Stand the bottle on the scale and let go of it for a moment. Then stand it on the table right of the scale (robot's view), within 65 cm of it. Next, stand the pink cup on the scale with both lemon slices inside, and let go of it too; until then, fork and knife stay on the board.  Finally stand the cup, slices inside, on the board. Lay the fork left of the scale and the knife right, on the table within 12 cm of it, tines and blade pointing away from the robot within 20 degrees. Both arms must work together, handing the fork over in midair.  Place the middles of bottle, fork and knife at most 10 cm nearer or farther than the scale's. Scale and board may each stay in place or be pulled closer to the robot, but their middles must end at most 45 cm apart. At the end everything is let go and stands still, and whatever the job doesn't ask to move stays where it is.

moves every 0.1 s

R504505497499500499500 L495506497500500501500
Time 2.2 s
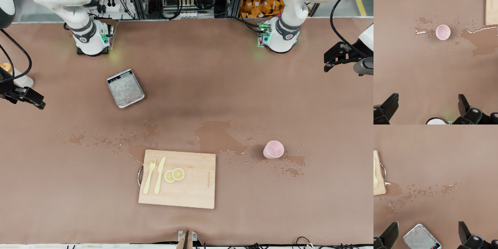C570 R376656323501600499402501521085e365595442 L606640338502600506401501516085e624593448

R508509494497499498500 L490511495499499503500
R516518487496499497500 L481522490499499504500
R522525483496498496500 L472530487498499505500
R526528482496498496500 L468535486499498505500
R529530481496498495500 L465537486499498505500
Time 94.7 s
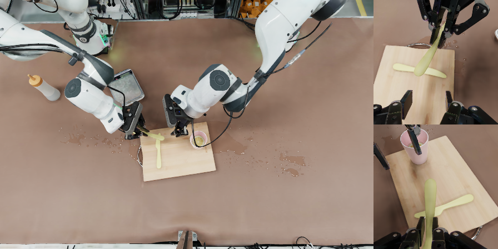C570 R451729322549586486475499403013e341625402 L478723326453587488479502598050e593627405

R507492520501482501490 L486493507502512501500
R507492519502484501490 L489494506502510501500
R506492519502485501490 L490494506502509501500
R506492519502486501490 L491494506502508501500
R506492520501485500490 L492494507501510501500
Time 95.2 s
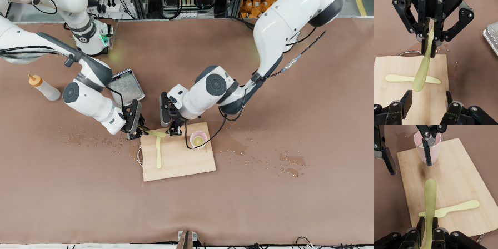C570 R452728323550586492486499401013e338629401 L474722327451587494490501600050e593630403

R505491522501483500490 L493494507501511501500
R505492521502485500490 L495495505502509500500
R504493519502488500490 L498495503502506500500
R505493517502491500490 L499496502502503500500
R505494518502492501490 L500496503
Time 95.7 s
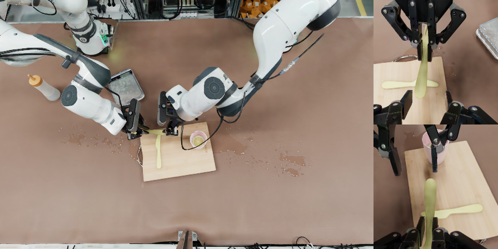C570 R452728324551586496494499400013e336631400 L472721328450587498498501600050e592632402

R505494518502492501490 L501496504
R505493518501493501490 L501496504
R504494515501494501490 L502496503
R500496510500496501490 L502498501
R497499506 L502500500
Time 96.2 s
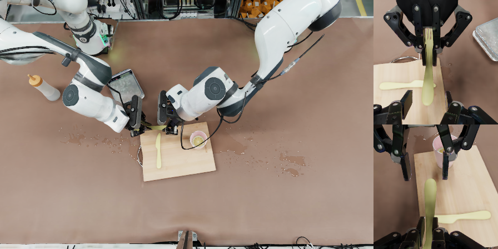C570 R455726328551586501500501400013e336631400 L472720329449586500499499600050e593632401

R495501503 L502501500
R495501502
R496501503
R497501503
R498500502
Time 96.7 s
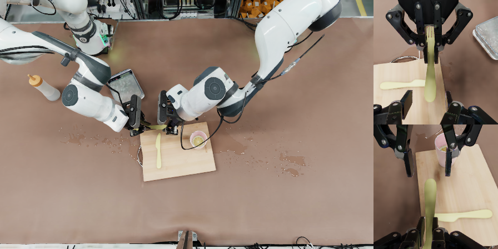C570 R454727329551586502501501400013e336630401 L472720329450587500500500600050e593632401

hold
hold
R500499498
R501500498
R501501498
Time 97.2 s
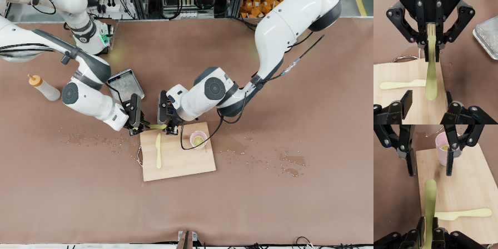C570 R453726329550587501501500400013e336629401 L472720329450587500500500600050e593632401

R501501498
R501501499
R501502499
R501502499
hold
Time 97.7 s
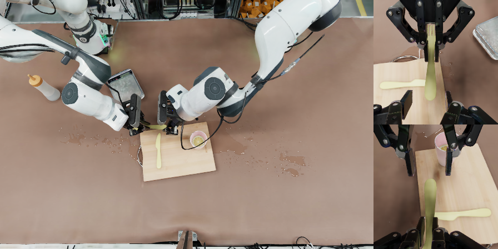C570 R453726329550587501501500400013e336629401 L472720329450587500499500600050e593632401

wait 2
R502500500
R502500500 L497506500
R502500500 L494511500
R502500500 L490516500
L488519499
L488516498
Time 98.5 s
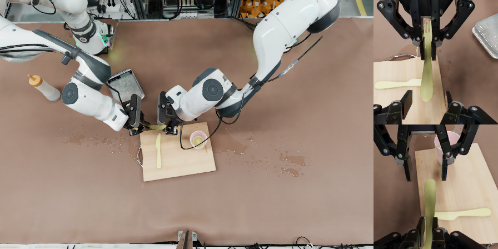C570 R453726329550587501501500400013e336629401 L471724330451587501500499600050e593633400

L488513495
L489510493
L489508492
L489508492
L490506492
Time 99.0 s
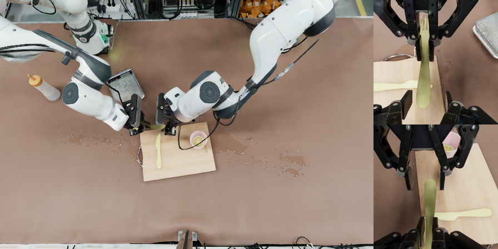C570 R454726329550587501501500400013e337629401 L469728331450587501500498600050e591636400

L490506492
L490506492
L492505491
L492503492
L493502492
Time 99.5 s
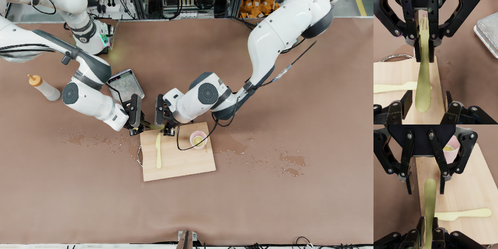C570 R454726329550587501501500400013e337629401 L468730331450587501500498600050e590638399

L494501492
L494501492
L495501492
L495501494
L496501496
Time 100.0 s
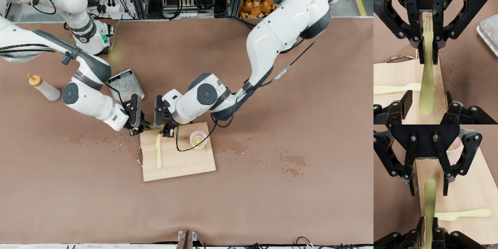C570 R454726329550587501501501400013e337629401 L467730330450587500499499600050e589639399

L497500498500501500460
L499500499500501500460
L501500500500501500460
L502500501500501500467
L502500502500501500479
